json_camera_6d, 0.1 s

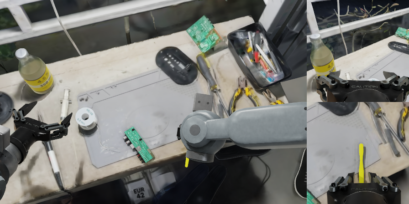R 114 100 973, 4 13 99, 98 17 -6, 34. L -260 15 860, 26 -50 83, 95 29 -13, 101. Camera 965, 0 -38 -93
{"right": {"position": [0.114, 0.100, 0.973], "rotation": [0.179, -0.977, 0.119, 0.983, 0.172, -0.064], "gripper": 0.034}, "left": {"position": [-0.260, 0.015, 0.860], "rotation": [0.181, -0.818, -0.547, 0.948, 0.294, -0.126], "gripper": 0.101}}

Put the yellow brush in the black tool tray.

{"right": {"position": [0.114, 0.107, 0.986], "rotation": [0.179, -0.976, 0.124, 0.983, 0.172, -0.067], "gripper": 0.034}, "left": {"position": [-0.260, 0.015, 0.860], "rotation": [0.181, -0.818, -0.547, 0.948, 0.294, -0.126], "gripper": 0.101}}
